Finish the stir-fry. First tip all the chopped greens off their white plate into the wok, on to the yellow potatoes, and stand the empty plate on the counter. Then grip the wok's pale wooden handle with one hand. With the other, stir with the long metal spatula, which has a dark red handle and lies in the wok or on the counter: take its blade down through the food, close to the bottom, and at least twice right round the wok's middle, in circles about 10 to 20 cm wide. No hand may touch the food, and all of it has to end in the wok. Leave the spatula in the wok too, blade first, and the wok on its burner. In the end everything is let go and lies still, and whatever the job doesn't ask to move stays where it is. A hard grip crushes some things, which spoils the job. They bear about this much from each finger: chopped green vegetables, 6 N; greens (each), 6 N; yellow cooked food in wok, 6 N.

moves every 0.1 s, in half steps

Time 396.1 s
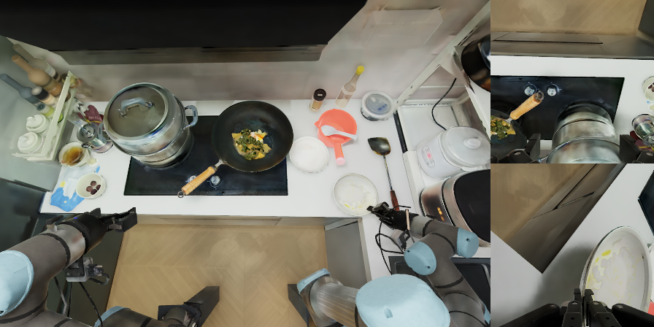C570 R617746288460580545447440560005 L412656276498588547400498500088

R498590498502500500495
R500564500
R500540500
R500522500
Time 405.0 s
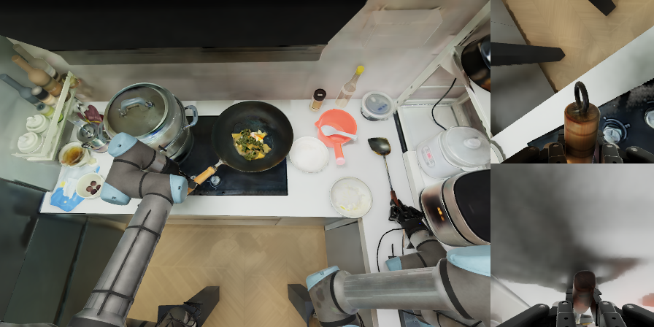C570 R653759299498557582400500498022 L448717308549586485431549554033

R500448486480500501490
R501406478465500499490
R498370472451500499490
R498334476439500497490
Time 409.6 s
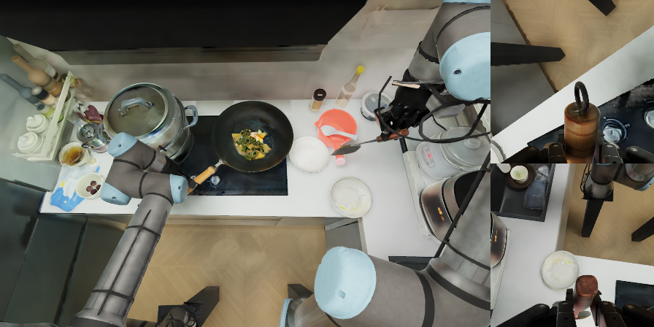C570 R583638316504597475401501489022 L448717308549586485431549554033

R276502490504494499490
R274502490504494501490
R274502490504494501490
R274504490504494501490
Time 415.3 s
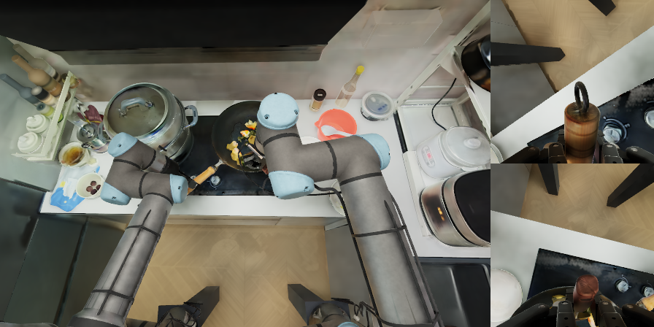C570 R510676311497600500402497479022 L448717308549586485431549554033

R551508518515496463490
R547518529523498468490
R537536543531498475490
R528550550536498482490
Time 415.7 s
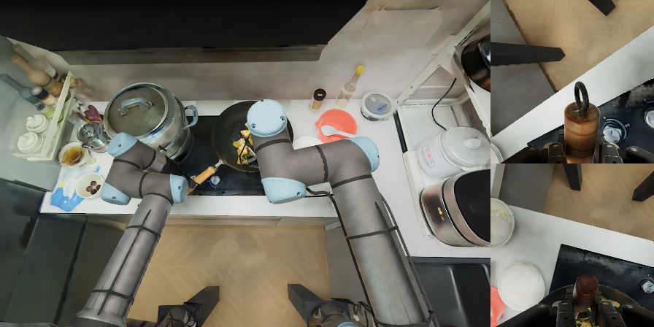C570 R516678314511599508403512478022 L448717308549586485431549554033

R512562555540498494490
R499570559539498504490
R482572553537498515490
R467570550532496523490
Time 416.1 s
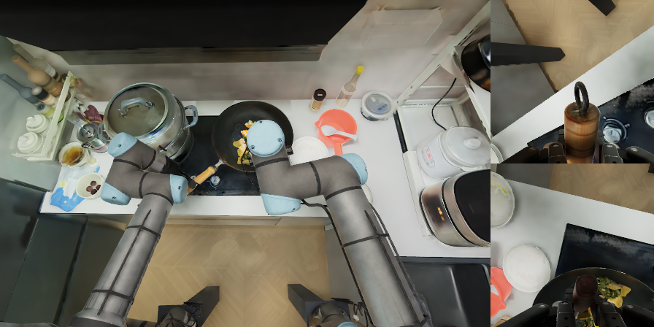C570 R516686321511597524403516479022 L448717308549586485431549554033

R453560537525496531490
R443550527518496536490
R438526507506498540490
R438506493496498541490
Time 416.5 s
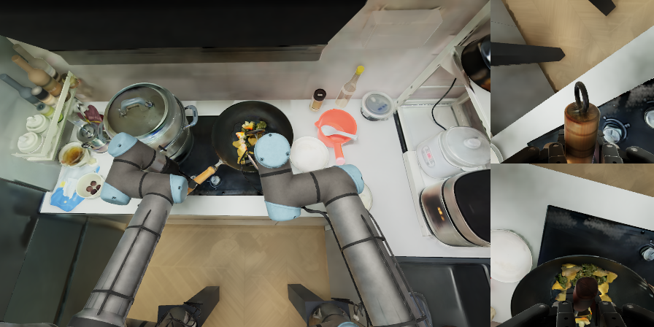C570 R510693324497595531402504479022 L448717308549586485431549554033

R445480474485498537490
R452462461477498532490
R466462465479498523490
R478470473486498514490
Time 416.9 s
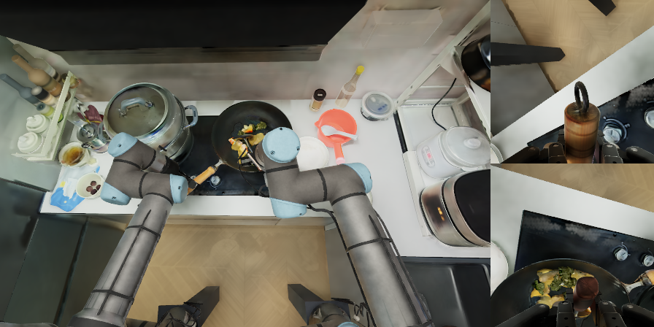C570 R504690321484596524403489478022 L448717308549586485431549554033

R487480484491500509490
R495488491
R497492496
R498496498
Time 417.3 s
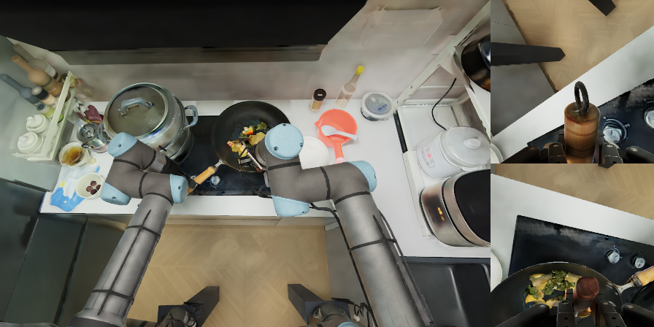C570 R503688319481596521403486478022 L448717308549586485431549554033

hold
hold
hold
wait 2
R502480486492498499490
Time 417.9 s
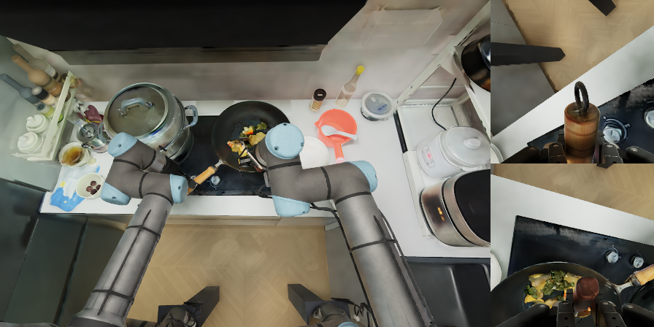C570 R502688319481596521403485479022 L448717308549586485431549554033

R501460469480498501490
R509444456471498496490
R518434449466496491490
R529438451467496483490
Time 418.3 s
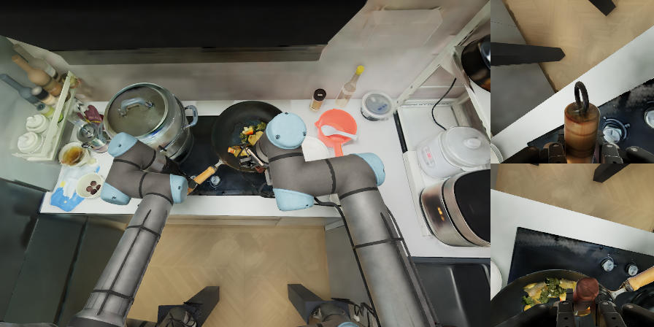C570 R503682315481598512403484479022 L448717308549586485431549554033

R540446456468496475490
R548460468477498467490
R553472478482498462490
R555486492494498460490
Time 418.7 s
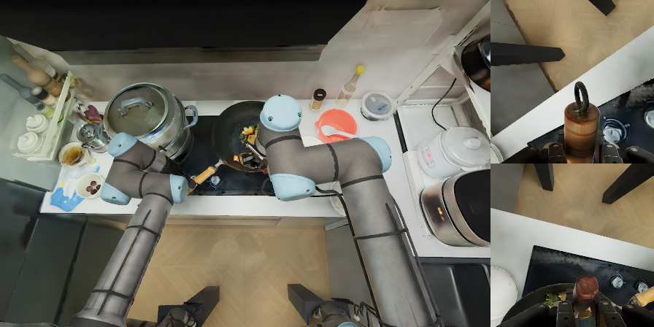C570 R508676311493600502402494479022 L448717308549586485432549554033

R557496503504498459490
R551512518515496463490
R547524531523496468490
R537542543531496477490
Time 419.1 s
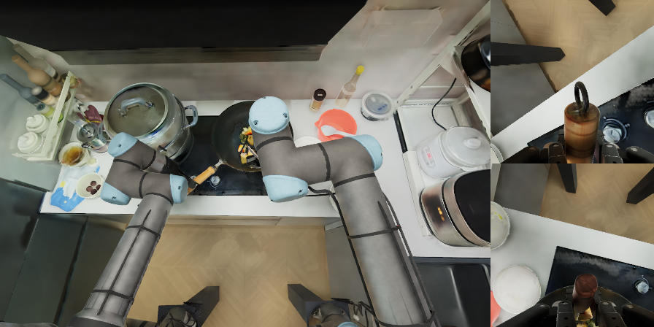C570 R515677313508599506403509478022 L448717308550586485432549554033

R526552551536496484490
R510564555538498494490
R497572557539498504490
R480574554535498515490
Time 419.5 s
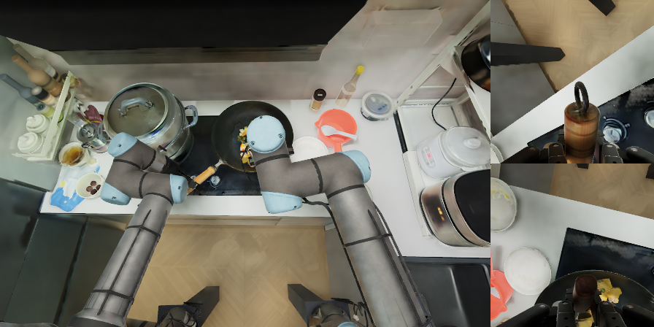C570 R516684319511597522403516479022 L448717308550586485432549554033

R467574550530498524490
R455564535521496531490
R445552525514496536490
R440530505504496538490
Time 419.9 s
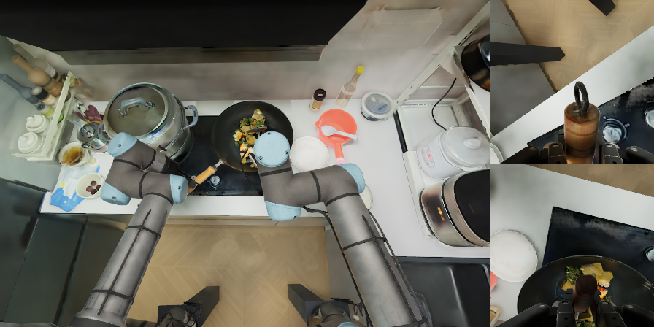C570 R511691324500595532402507479022 L448717308550586485431549554033

R440510489494496537490
R445484470483498535490
R451464457474498530490
R468446446467498521490
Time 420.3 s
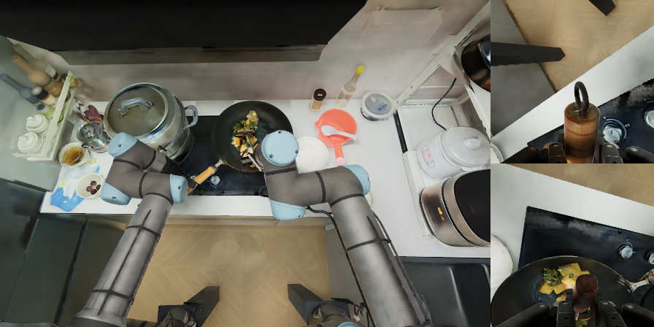C570 R504691322485595527403491478022 L448717308550586485431549554033

R481432440464498514490
R499426439462498504490
R513424439461498494490
R528434447465498483490
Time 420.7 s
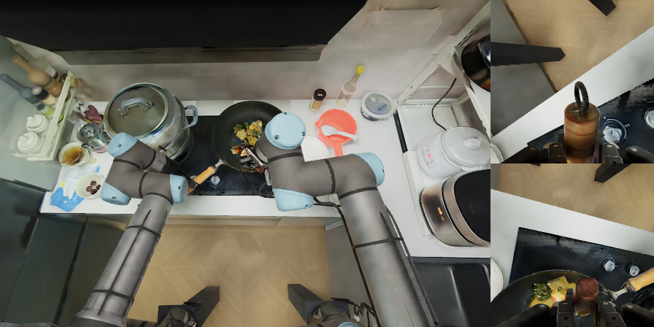C570 R503682315482598512403485479022 L448717308550586485431549554033

R540444456468496477490
R550460468477496467490
R554472480484496464490
R557490491496496460490
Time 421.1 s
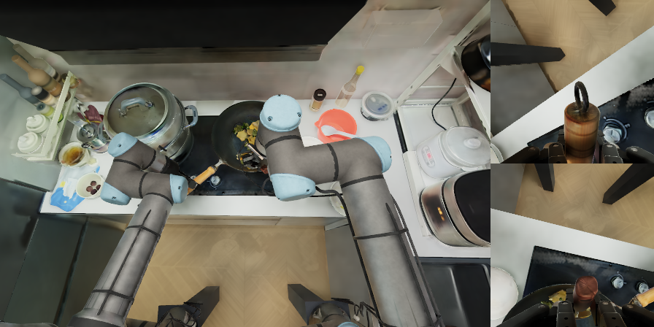C570 R509676311494600502402494479022 L448717308550586485432549554033

R559502501506498461490
R564530496526498470490
R571556489543496479490
R575586485560496493490
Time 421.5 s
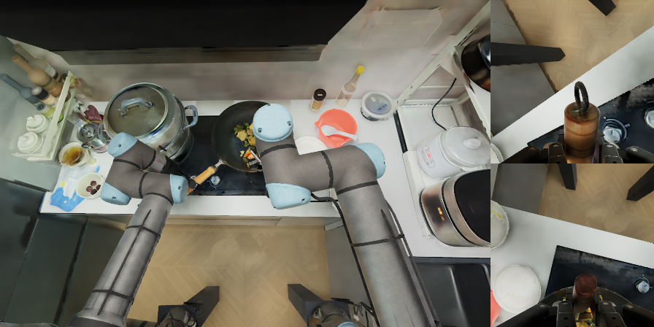C570 R516679311506599510403509478022 L448717308550586485432549554033

R576610480570494506490
R565634490571496517490
R550650498573494525490
R514656510565496530490
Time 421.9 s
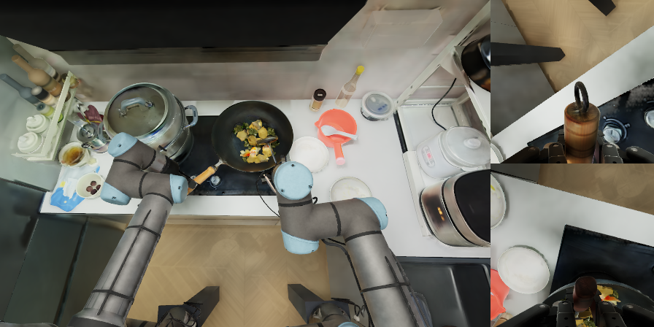C570 R524694310500592539403509479022 L448717308549586485432549554033

R482654517559496531490
R454632515546498525490
R433610510535498519490
R430580503524498513490
